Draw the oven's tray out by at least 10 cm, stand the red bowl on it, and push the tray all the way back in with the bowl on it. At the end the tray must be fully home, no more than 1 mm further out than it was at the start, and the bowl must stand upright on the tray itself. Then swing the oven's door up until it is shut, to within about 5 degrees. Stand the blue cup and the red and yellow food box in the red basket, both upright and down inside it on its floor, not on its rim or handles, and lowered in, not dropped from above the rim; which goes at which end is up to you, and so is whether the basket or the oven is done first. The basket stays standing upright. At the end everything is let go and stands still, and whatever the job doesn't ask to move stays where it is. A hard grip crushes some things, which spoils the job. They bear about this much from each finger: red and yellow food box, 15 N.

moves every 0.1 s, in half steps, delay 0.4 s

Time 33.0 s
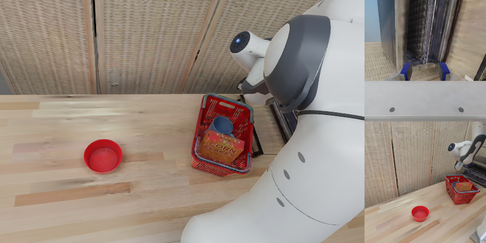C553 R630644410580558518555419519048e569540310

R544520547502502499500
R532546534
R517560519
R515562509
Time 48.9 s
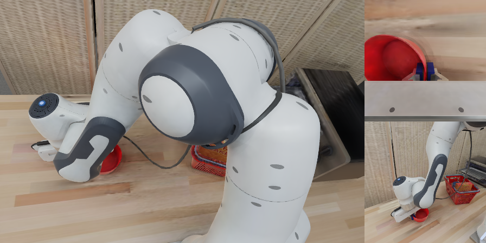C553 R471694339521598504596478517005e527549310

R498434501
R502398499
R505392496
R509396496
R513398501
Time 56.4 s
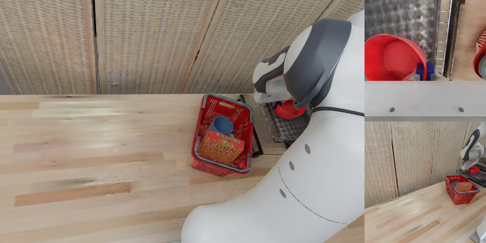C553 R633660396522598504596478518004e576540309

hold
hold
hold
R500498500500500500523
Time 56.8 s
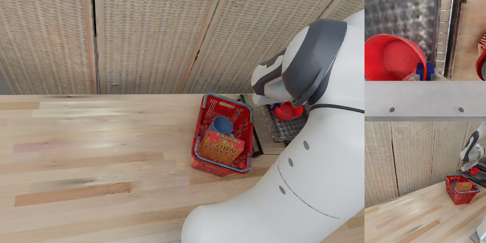C553 R633663396522598504596478518004e577541310

R500498500500500500523
R499498498500500500515
hold
R495482498
R493464499
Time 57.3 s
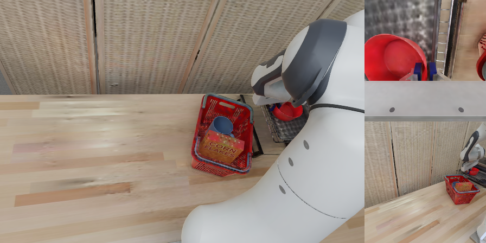C553 R633663396522598504596478517018e577541310

R488448496
R487446495
R492472497
R499494498
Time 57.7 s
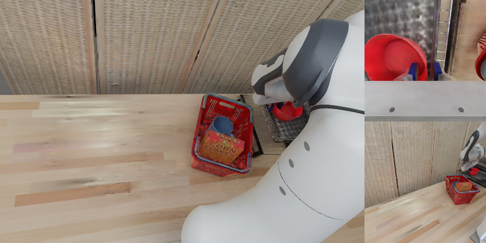C553 R633661396521598504596478517026e576541309

R502508499
R501504502
hold
hold
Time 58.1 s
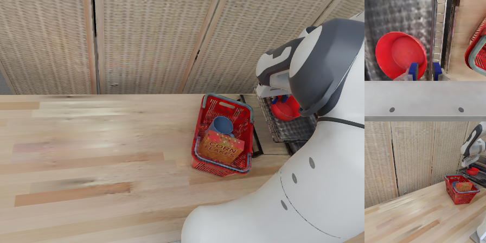C553 R630652395521598504596479518026e575537303

R490498522502500488474
R479498543504500474474
R468500559505502465489
R474502557506502463500
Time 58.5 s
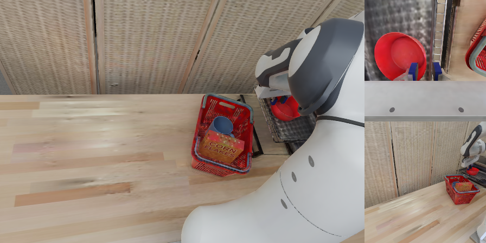C553 R631653395521598504596478518026e574538304

R481498553506502463500
R477500553506502463500
R472514551506502463500
R473522548506502463500
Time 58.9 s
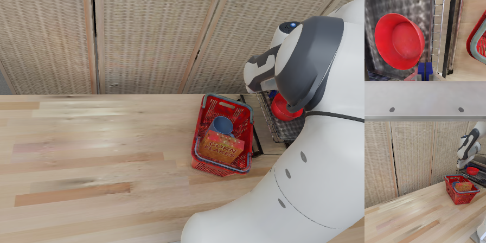C553 R626652404539592507590461517000e571539308

R476540532506502463500
R481546521508502462500
R486554513508502462500
R490556508506502463500
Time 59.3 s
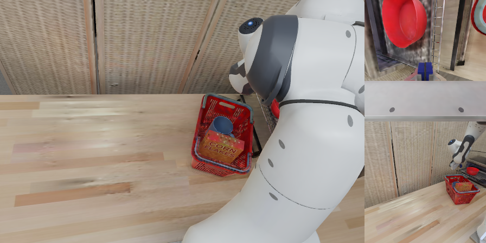C553 R620653415562578510577437514000e563544316

R513540510504500474500
R532524508504500488500
R558504508
R563502510
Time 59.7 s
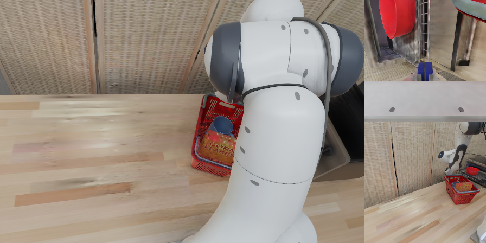C553 R615663419581558513557418509000e553553326

R564504512
R566504513
R569504514
R572504515
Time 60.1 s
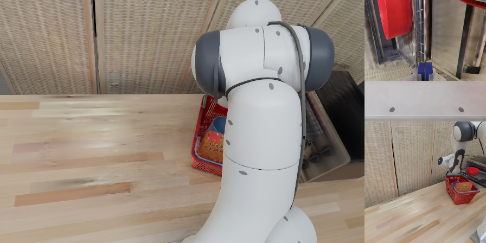C553 R623667420586550513549413507000e551560332

R569504514
R559504512
R541504509
R531504507
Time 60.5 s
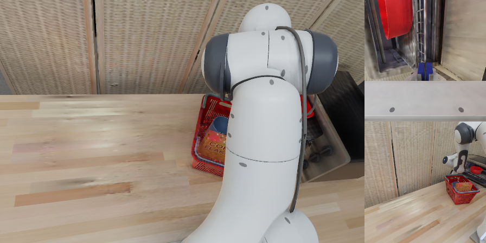C553 R637668422586550513549413507000e557563335

R528504505
R531504507
R526504506
R514504503
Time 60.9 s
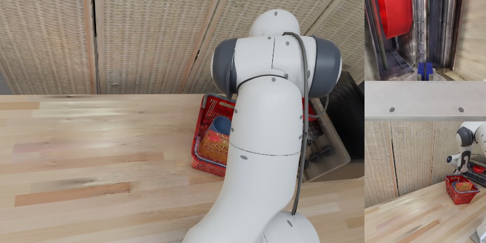C553 R648668424586550513549413507000e562566337

R508504503
R512504502
R514504503
R514506503
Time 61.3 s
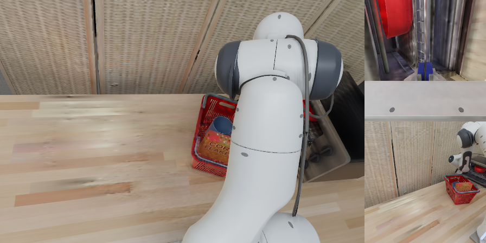C553 R653668425586550514549413508000e564568338

R512504502
R510504502
R510504502
R507504501
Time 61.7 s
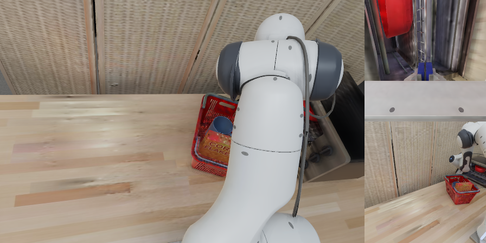C553 R655668426586550514549413508000e565569339

R503504501
R500504500
R500504500
hold
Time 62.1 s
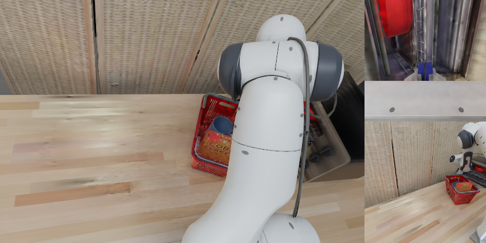C553 R657668426586550514549413508000e566569339

hold
hold
hold
R472498496499500503517
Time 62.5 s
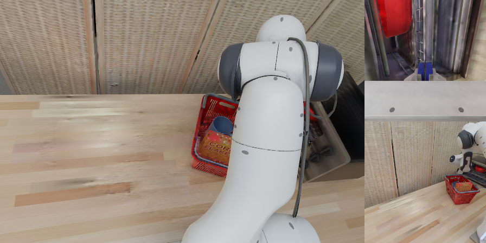C553 R657668426586550513549413508000e566569339

R445496493499500507517
R423496487497500514512
R424496484496500517500
R442502485495500515500
R444510486495502515500
R435516486496502517500
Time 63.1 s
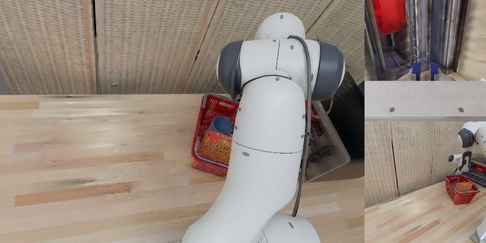C553 R650668426583554514553416508016e565567338

R440514486496500517500
R444516486498500516500
R440522486497502519500
R441524488496500517500
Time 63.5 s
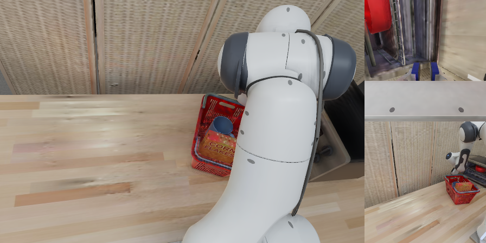C553 R636670424576564512563423510017e563561334

R443520487495500515500
R442522485496500517500
R444524486496500517500
R460526488498500512500
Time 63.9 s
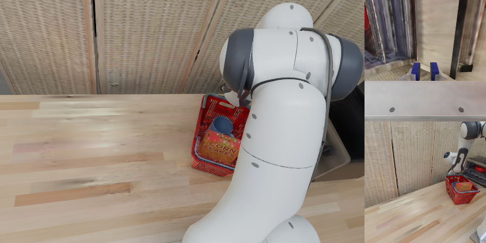C553 R623674422567573511572432512017e563558332

R476528490499502509500
R479530491499500507500
R482524494
R488514496499500503500
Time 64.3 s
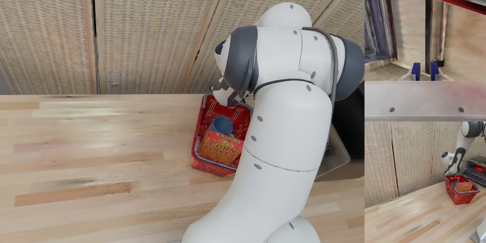C553 R612679420559580509579440513017e563557331

R497512497
R503512497
R506514498
R506514500
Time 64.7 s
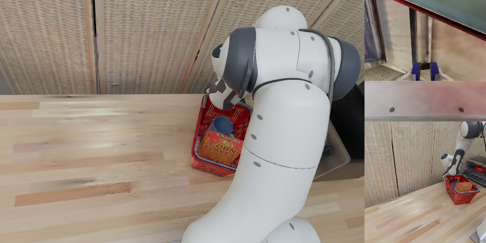C553 R608685418555583508582444514017e563559332

R506512500
R506512498
R504506498
hold
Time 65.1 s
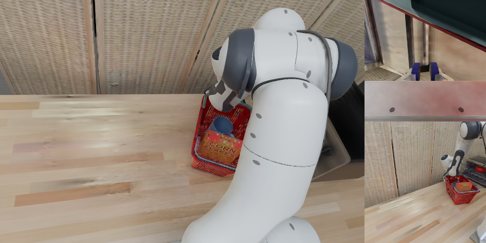C553 R608687418555583508582445513017e563560333

hold
hold
hold
R507512497
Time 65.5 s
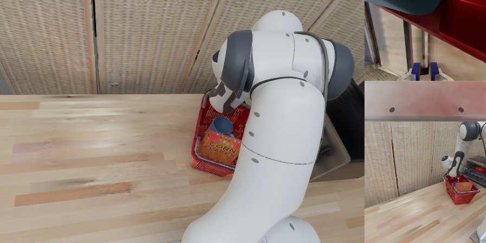C553 R609689418555583508582445513017e563562334

R515522494
R516524496
R511516500
R508508503
R508510503
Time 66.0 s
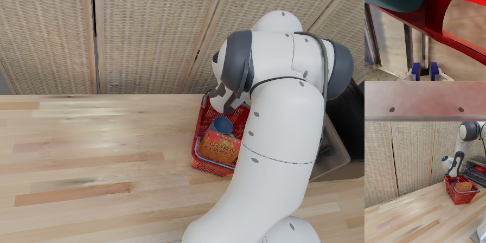C553 R610690417555583508582444513017e563562334

R508512503
R508512503
R508510503
R505508502
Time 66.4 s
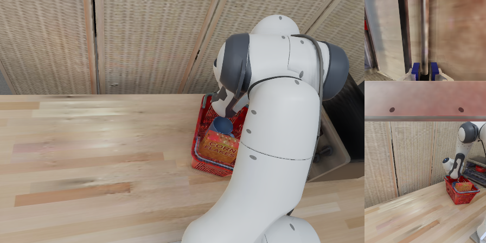C553 R613694417555583508582444513017e564564336

R505506502
R503502503
R503502503
R503502503
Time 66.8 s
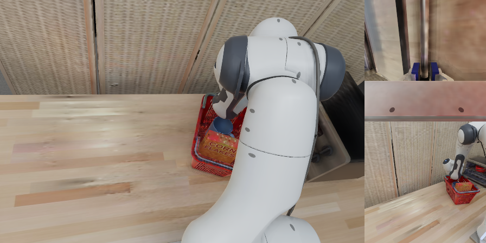C553 R614696417555583508582444514017e565566337

R503502503
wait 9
R503502501502500499492
R503502501502500499492
R502502499500500500489
R500502500500500500490
R500502500500500500495
R500502500500500500495
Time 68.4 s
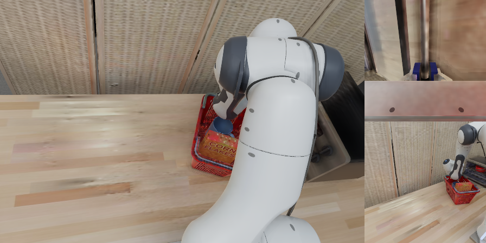C553 R614696417555583508582444513013e565567338

R500502500500500500494
hold
hold
hold
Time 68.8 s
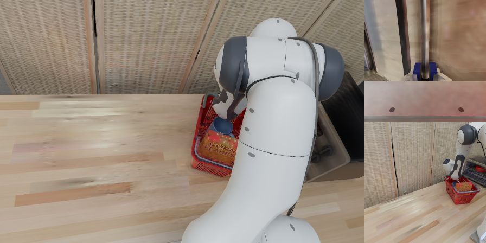C553 R614696417555583509582444513013e565567338

R497478499
R493454499
R497426499
R502414499
R512422502
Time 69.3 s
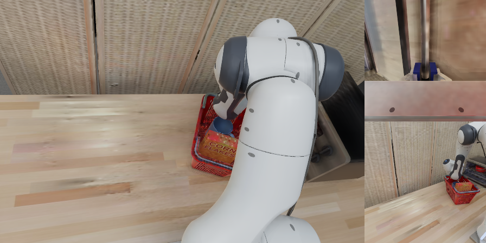C553 R614696417555583509582444513013e565566337

R518428501
R528428504
R536428504
R544434506
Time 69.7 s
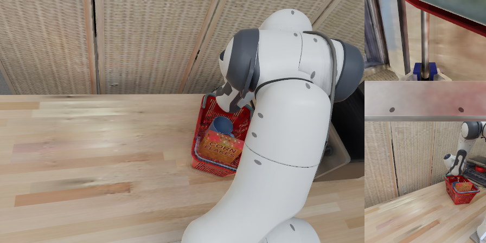C553 R615683418555583509582444513013e565559332

R548440506
R557444506
R561450507
R564458508
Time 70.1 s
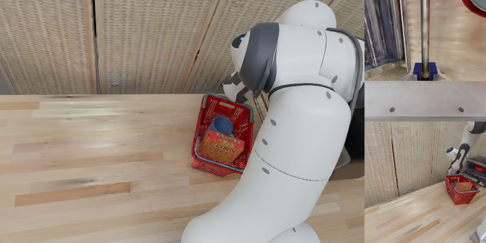C553 R621670418555583509582444513013e568552326

R564466508
R541482505
R536490502
R534492503
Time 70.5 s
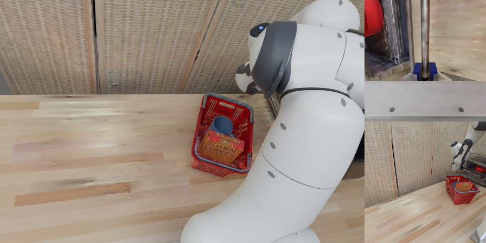C553 R631659420555583509582444513013e571550323

R544490506
R534494503
R520500500
R518500501
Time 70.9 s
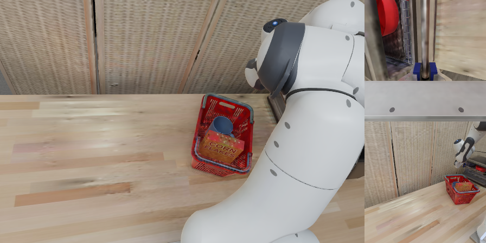C553 R640655422555583509582444513013e574550322

R522500501
R520500500
R510502498
R511504500
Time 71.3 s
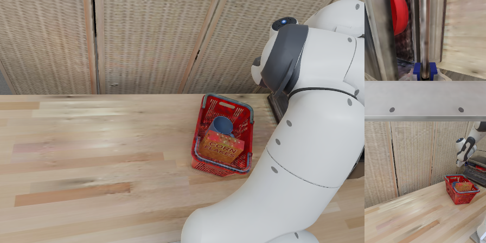C553 R645653422555583509582444513013e576551323

R515502500
R515502500
R511504500
R504504498
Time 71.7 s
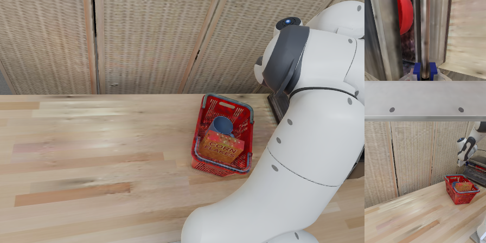C553 R648652423556583509582444513013e578552324

R501504497
R501504497
R501504497
R501504497
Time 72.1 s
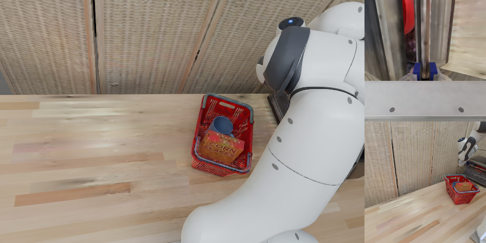C553 R651652423556583509582444513013e578552324

R501504497
R501504497
R501504497
R501504497
R501504497
R499504498
R499504498
R499504498
R499504498500500500514
R499504498500500500512
R497502499500500500508
R496492502
R483472496
R471458493
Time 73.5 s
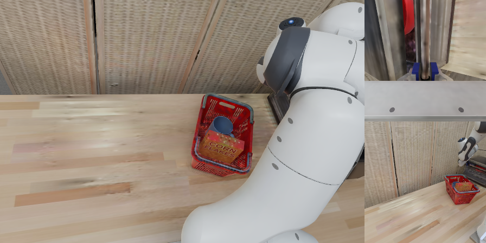C553 R651653423555583509582444513020e579552324

R453440492
R448436489
R445438488
R444438486
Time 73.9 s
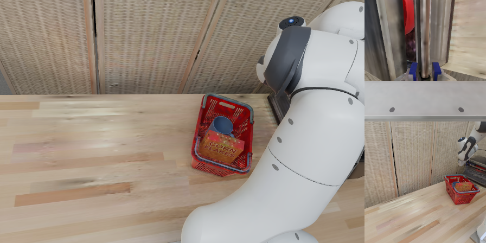C553 R649650423555583509582444513024e578551323

R450448489
R457456490
R480480493
R497494497
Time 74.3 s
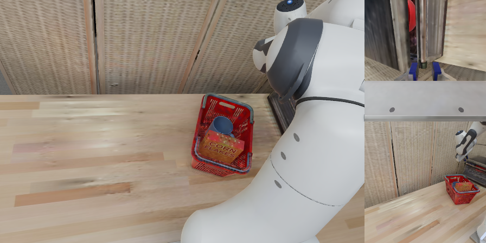C553 R638637421555583509582444513024e573544315

R504504498
hold
hold
hold
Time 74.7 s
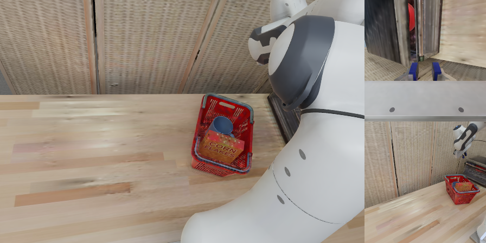C553 R631629420555583509582444513024e571540309

hold
hold
hold
hold
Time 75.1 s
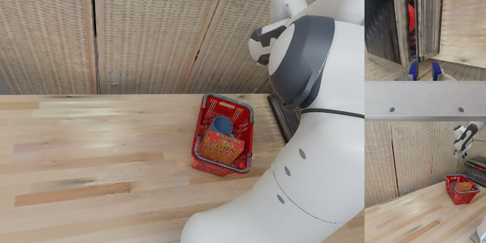C553 R632629420555583509582444513024e571540309

hold
hold
hold
hold
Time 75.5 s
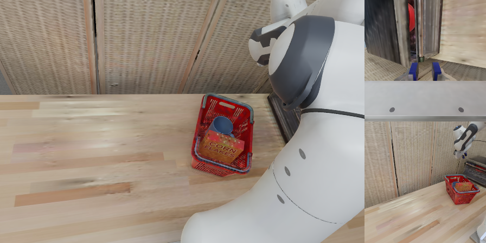C553 R632629420556583509582444513024e571540309

hold
hold
hold
hold
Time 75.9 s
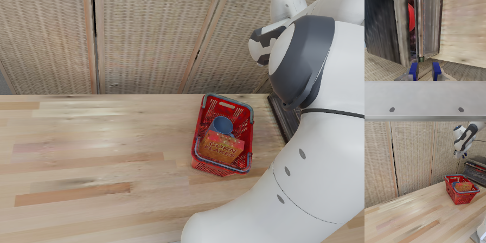C553 R632629420556583509582444513024e571540309

done
